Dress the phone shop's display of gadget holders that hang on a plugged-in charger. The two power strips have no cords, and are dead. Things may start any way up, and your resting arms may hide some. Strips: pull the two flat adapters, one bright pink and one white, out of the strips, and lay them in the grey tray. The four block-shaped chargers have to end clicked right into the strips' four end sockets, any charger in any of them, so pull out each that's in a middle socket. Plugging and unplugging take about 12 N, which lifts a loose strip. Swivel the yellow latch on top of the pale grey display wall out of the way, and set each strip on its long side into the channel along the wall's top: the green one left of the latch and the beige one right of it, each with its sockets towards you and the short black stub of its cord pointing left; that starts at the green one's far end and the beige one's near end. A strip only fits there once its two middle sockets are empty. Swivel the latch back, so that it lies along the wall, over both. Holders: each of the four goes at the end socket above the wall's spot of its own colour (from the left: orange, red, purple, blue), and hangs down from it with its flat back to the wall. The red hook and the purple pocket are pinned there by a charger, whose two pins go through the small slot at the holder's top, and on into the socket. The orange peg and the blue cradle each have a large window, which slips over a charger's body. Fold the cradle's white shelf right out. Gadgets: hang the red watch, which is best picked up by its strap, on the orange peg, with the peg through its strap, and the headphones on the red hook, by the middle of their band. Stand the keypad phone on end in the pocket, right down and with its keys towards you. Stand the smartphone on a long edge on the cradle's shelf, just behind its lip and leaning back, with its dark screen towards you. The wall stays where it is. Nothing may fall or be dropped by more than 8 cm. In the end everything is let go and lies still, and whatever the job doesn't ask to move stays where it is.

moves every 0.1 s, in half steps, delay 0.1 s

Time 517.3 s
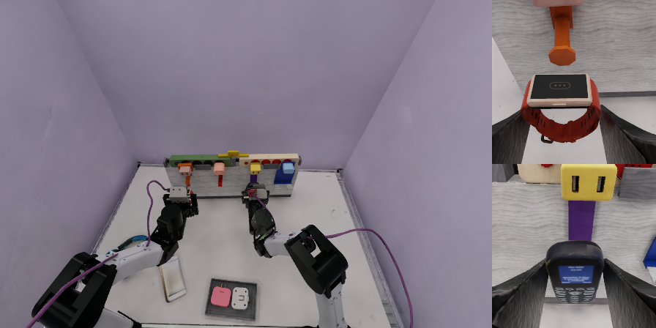C546 R510670386493481598600496506050 L442675374495513599600502505064

R514462520518500511490 L497464523516498495500
R514462520518500511490 L497464523514498496500
R512464516517500509490 L498466520514498496500
R510466510515500510490 L499466514514500496500
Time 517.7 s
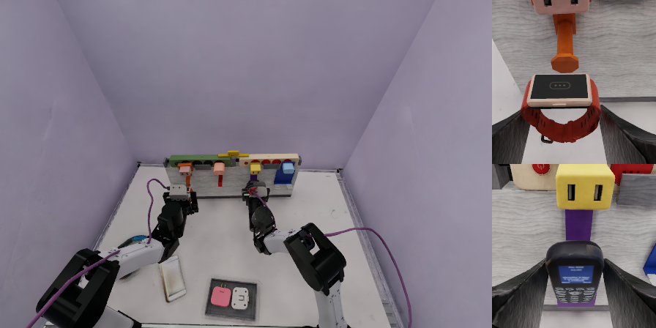C546 R510670389494480598600496506050 L442675376494512599600502506064

R510468506515500510490 L497468511514500496500
R511468503515500510490 L498470508512500497500
R511468503514500508490 L500468507514500496500
R511468503514500508490 L500468507514500496500
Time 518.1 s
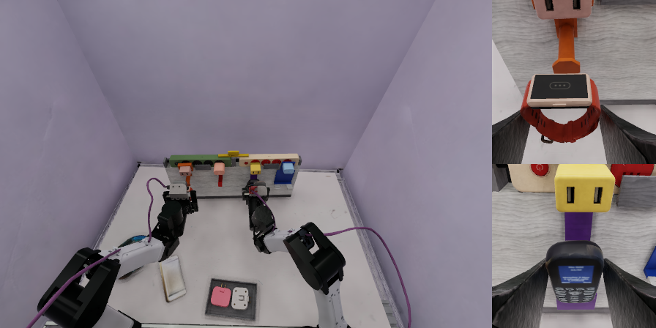C546 R510669389494479598600496506050 L441675377494511599600502506064

R511468503514500508490 L500470507512500497500
R510470501512500509490 L501478506510500497500
R504474500511500507490 L500486504
R501482497508500507490 L501492502
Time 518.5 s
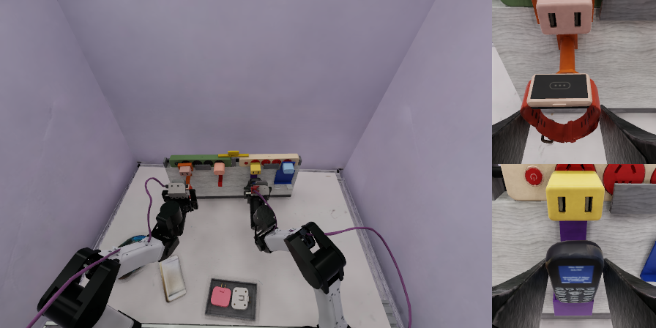C546 R512667390494476597600498505050 L441671378494507600600500506064

R499488498505500504490
hold
hold
R497504499
